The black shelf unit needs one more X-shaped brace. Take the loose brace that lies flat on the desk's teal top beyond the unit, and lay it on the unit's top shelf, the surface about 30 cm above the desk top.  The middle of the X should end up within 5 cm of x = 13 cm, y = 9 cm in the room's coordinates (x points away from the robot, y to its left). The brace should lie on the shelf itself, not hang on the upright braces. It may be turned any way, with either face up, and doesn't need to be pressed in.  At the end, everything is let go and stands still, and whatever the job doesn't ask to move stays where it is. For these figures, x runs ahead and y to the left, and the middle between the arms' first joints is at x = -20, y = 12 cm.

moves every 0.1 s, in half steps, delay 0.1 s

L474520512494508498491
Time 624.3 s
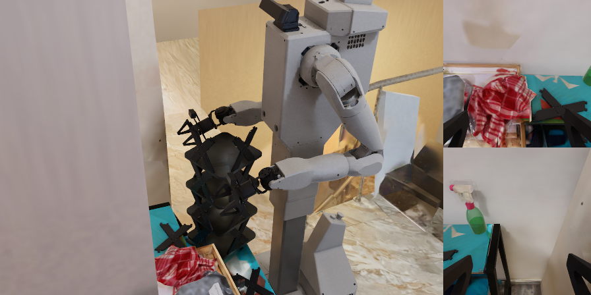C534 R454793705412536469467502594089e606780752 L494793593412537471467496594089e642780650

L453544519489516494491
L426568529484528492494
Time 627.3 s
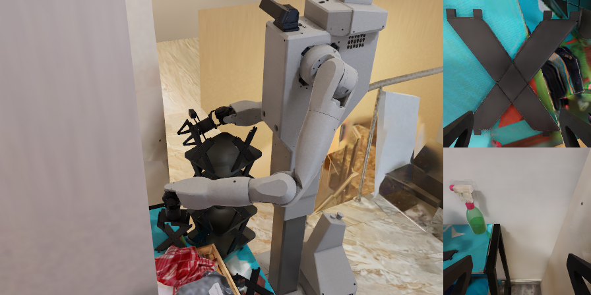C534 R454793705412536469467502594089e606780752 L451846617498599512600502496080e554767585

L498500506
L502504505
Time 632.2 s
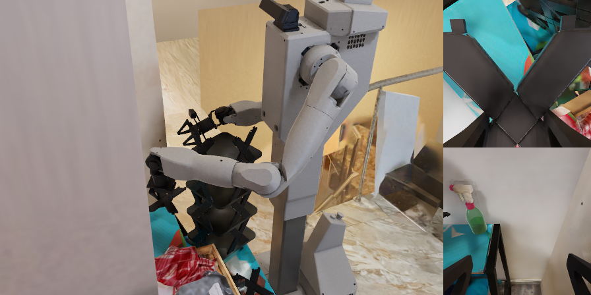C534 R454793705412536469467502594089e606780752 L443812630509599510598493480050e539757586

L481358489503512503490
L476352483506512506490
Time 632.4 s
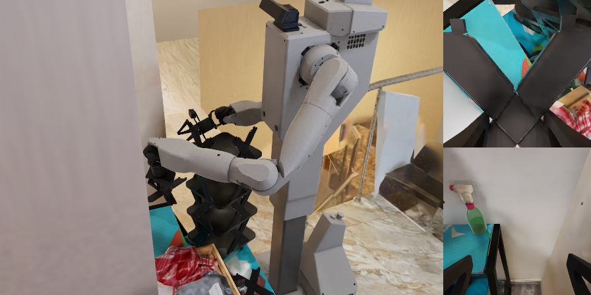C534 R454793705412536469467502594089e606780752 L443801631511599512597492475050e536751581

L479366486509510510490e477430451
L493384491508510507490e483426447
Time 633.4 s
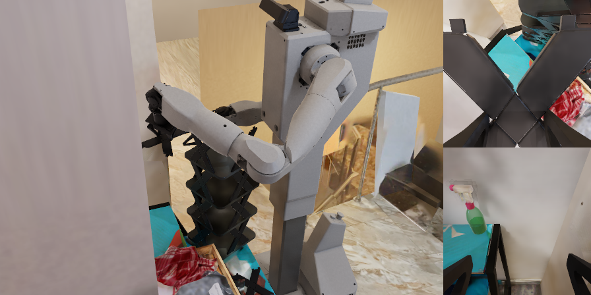C534 R454793705412536469467502594089e606780752 L450739632503596527589510455050e534722560

L592460582490520505490
L589466583490520505490
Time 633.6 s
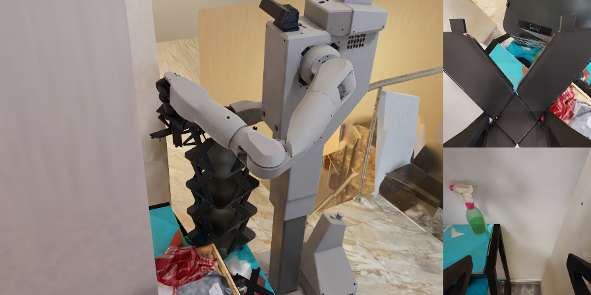C534 R454793705412536469467502594089e606780752 L460736640505597523586507449050e533716558

L594484587489520502490e475448504
L597498590487520500490e466446511
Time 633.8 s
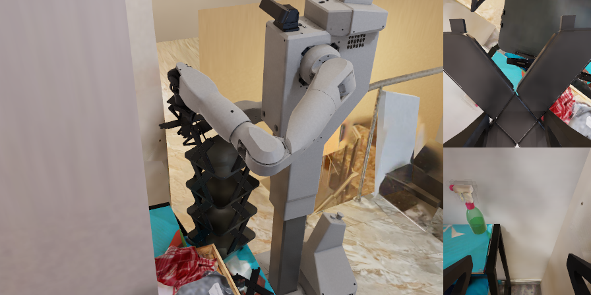C534 R454793705412536469467502594089e606780752 L469734647506598519583506444050e532713558

L594498587489520502490
L592504586490518505490
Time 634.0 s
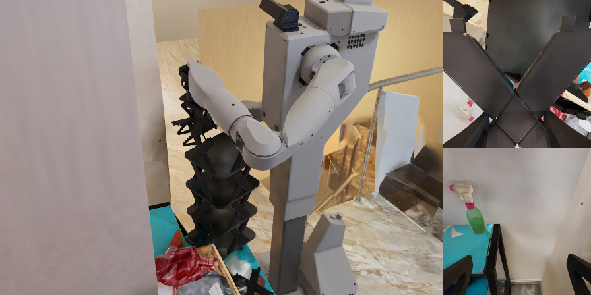C534 R454793705412536469467502594089e606780752 L480735656509599514579502438050e529709559

L590538575490516503490e469476523
L590568564494518500490e476480519
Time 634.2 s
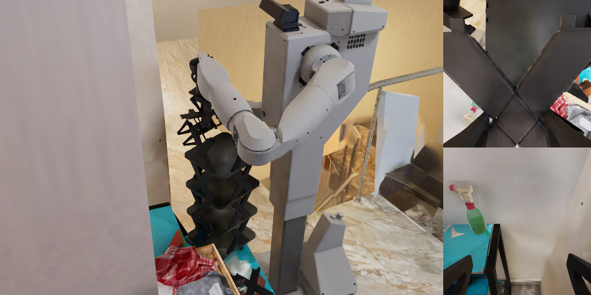C534 R454793705412536469467502594089e606780752 L488736664507599510576501435050e526707561

L561594532496512501490
L533602510499506504490
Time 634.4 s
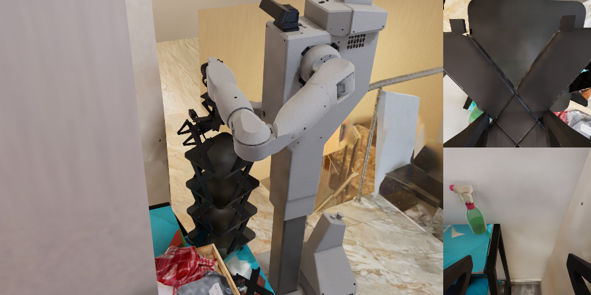C534 R454793705412536469467502594089e606780752 L498745669509599507571498430050e524706563

L513622494e526536486
L515634486e531540484
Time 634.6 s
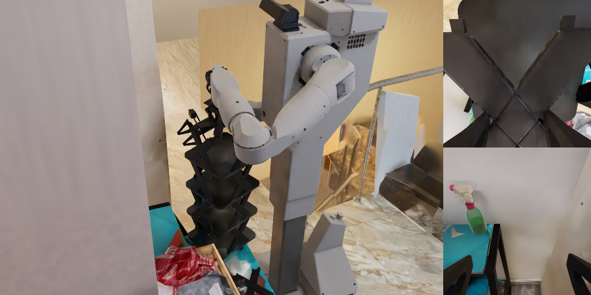C534 R454793705412536469467502594089e606780752 L500756670507600507570500429050e525710563

L503616486
L489598494503500503490
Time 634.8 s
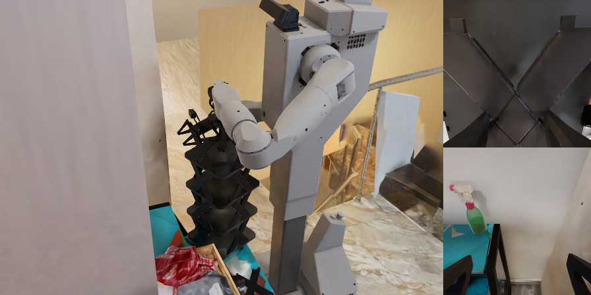C534 R454793705412536469467502594089e606780752 L502770668509599506570498429050e528714561

L499572497
L503550499e522546504
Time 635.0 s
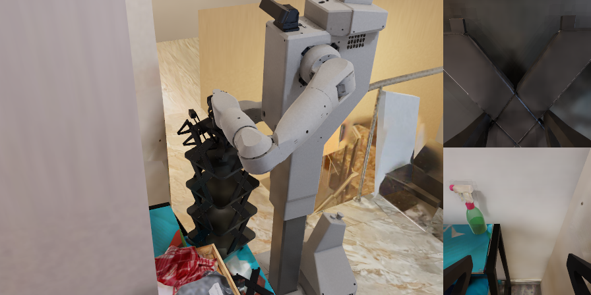C534 R454793705412536469467502594089e606780752 L501779668508599507570500429050e530718561

L500528500e518540504
L497516503
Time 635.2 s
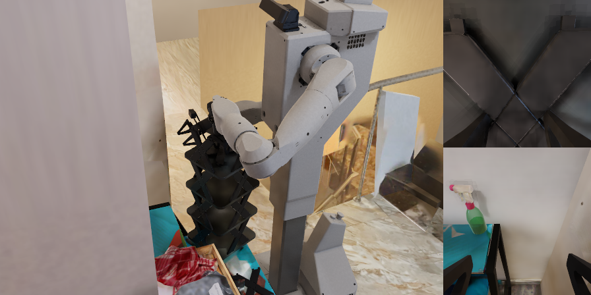C534 R454793705412536469467502594089e606780752 L500783668507599507570500429050e532722562

L506512502
L504506499
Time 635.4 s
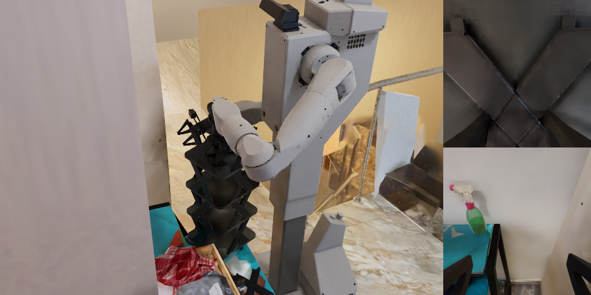C534 R454793705412536469467502594089e606780752 L500784668506599508570501429050e533724562

L503504499
L502504501
L503504499
L502504501
L503504499
L502504501
L503504499
L502504501
L503504499
L502504501
L502504501
L503504499500500500524
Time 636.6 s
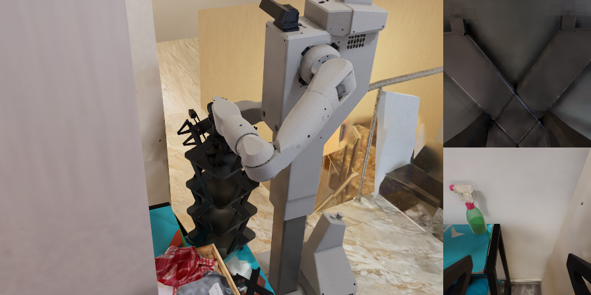C534 R454793705412536469467502594089e606780752 L500784668506599508570501429050e533724562

L503504499500500500524
L502504501501500498522
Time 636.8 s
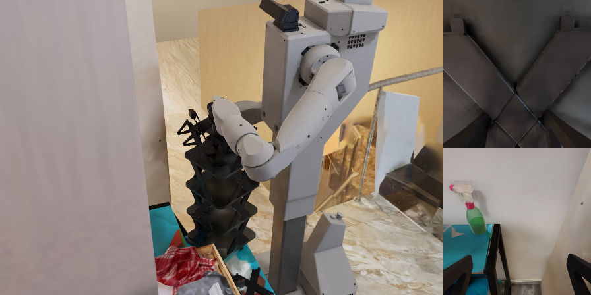C534 R454793705412536469467502594089e606780752 L500784668507599507570500429060e533724562

L499504502500500500505
L497504501
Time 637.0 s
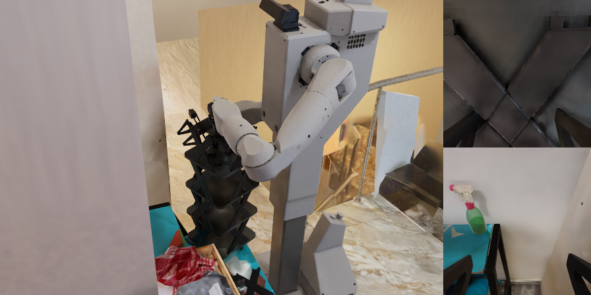C534 R454793705412536469467502594089e606780752 L501784667508599507570499429072e533724562

L497504501
L497504501
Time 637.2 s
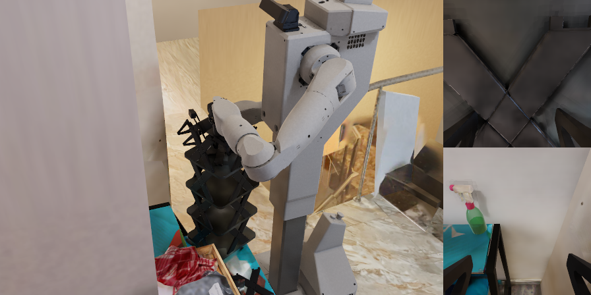C534 R454793705412536469467502594089e606780752 L501784667508599507570499429072e533724562

L497460501502502501517
L497416501502502501517
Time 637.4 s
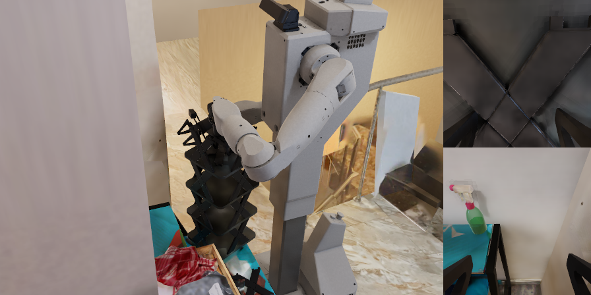C534 R454793705412536469467502594089e606780752 L501784667508599507570499429076e533724562

L495388502501500503510
L489382502
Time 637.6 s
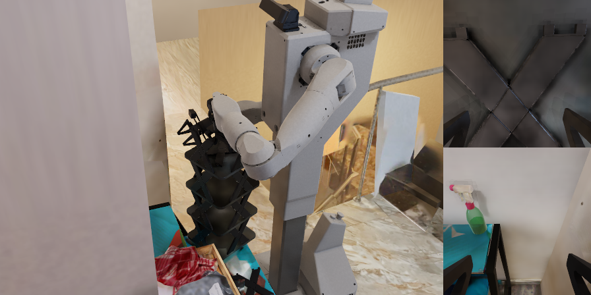C534 R454793705412536469467502594089e606780752 L501776668509599508570499429087e532721561

L496434499
L500480500e491474497
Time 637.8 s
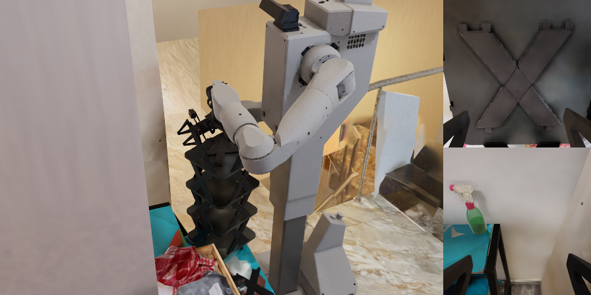C534 R454793705412536469467502594089e606780752 L499764668506599508570501429088e530716561

L506504500e496488499
hold
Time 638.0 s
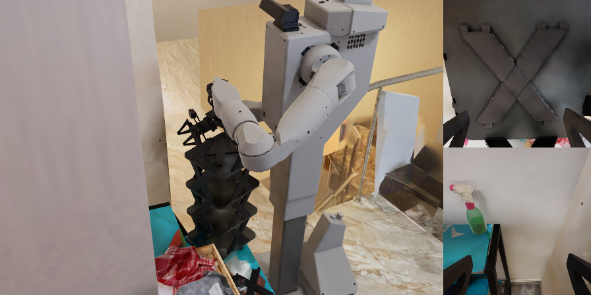C534 R454793705412536469467502594089e606780752 L501764667508599507570499428088e529714560

L495492502
L496494501
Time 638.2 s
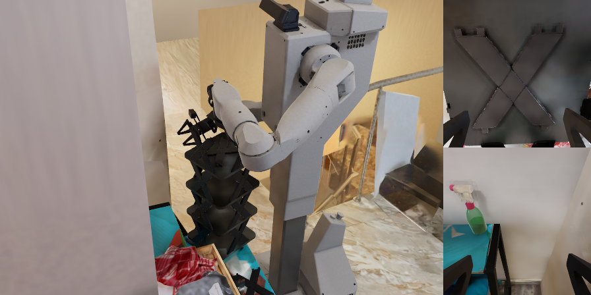C534 R454793705412536469467502594089e606780752 L501764667509599507570499428088e529714560

hold
L499496502
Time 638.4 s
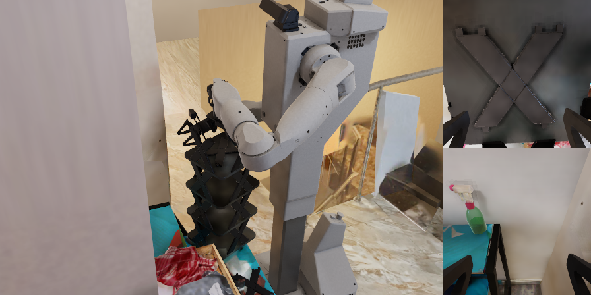C534 R454793705412536469467502594089e606780752 L501764667509599507570499428088e529713560

hold
L497496501
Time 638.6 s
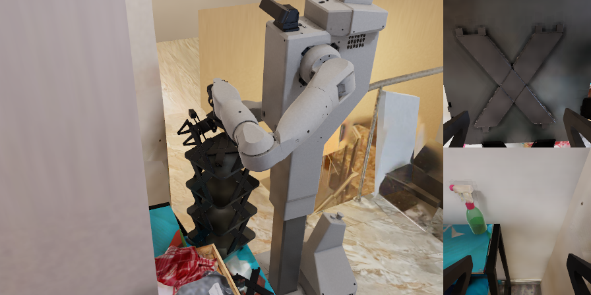C534 R454793705412536469467502594089e606780752 L501764667509599507570499428088e529713560

L497496501
L499496502
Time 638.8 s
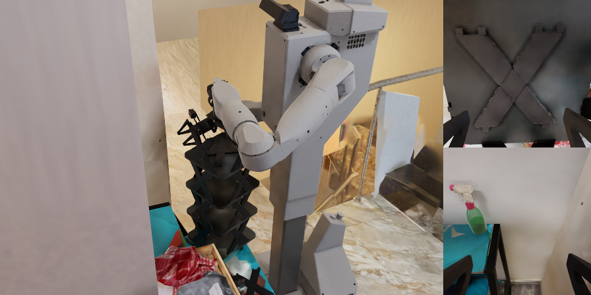C534 R454793705412536469467502594089e606780752 L501764667509599507570499428088e529713560

L499496502
L497496501
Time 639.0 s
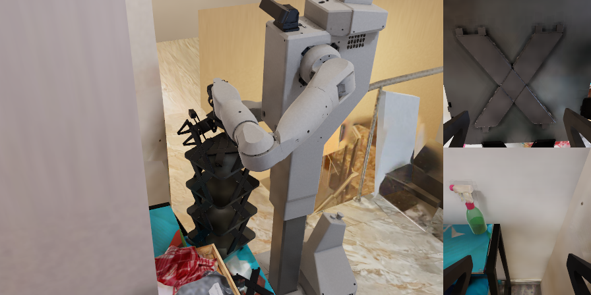C534 R454793705412536469467502594089e606780752 L501764667509599507570499428088e529713560

L497496501
L497496501
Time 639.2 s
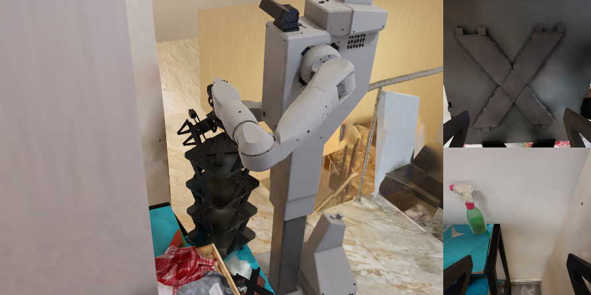C534 R454793705412536469467502594089e606780752 L501764667509599507570499428088e529713560

hold
L499496502
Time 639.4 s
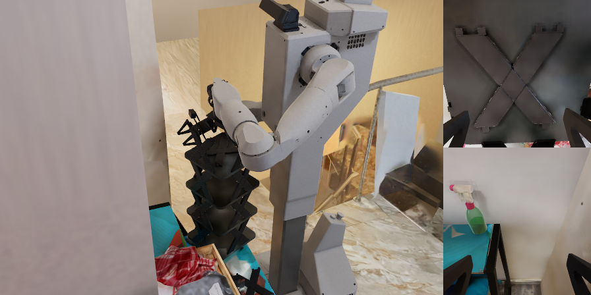C534 R454793705412536469467502594089e606780752 L501764667508599507570499428088e529713560

done
